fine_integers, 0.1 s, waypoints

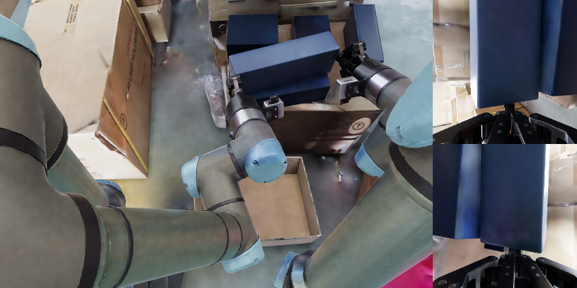R 637 -175 460, 82 38 -42, 38 17 91, 2. L 516 95 453, 84 36 -42, -38 -16 -91, 0. Camera 81 -4 1058, 39 16 -91, 18 -98 -9
63660,-17491,45983,12150,18940,12168,218,51614,9493,45294,-17349,11459,-7365,14

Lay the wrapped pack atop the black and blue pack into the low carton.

63541,-16933,48184,12024,19040,12274,249,51649,8993,47581,-17364,11588,-7535,0
